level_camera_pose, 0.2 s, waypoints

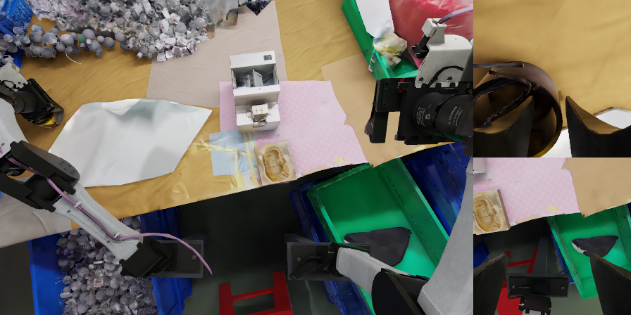R 269 476 159, -1 88 47, 100 1 1, 87. L -601 760 320, -13 89 45, 84 -14 52, 33. Camera 780, -4 98 21, 100 4 0
R567619290499588547600501501087 L350690330487589545584486552033

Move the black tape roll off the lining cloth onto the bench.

L350689330488589545584486552034
